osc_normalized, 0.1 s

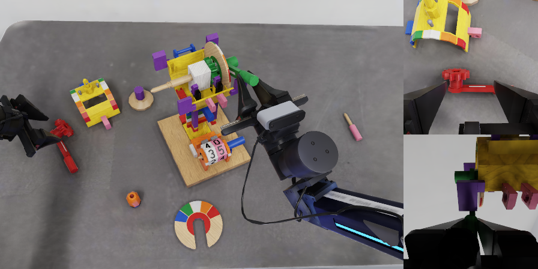R 376 -89 280, 88 42 23, -43 90 1, 18. L 381 343 86, 33 -44 -84, -80 -60 -1, 67. Camera 8 -2 700, 51 -2 -86, 0 -100 2

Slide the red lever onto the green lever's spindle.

[0.000, 0.000, 0.000, 0.000, 0.000, 0.000, 1.00, 0.018, 0.011, -0.036, -0.009, -0.012, -0.013, -0.55]
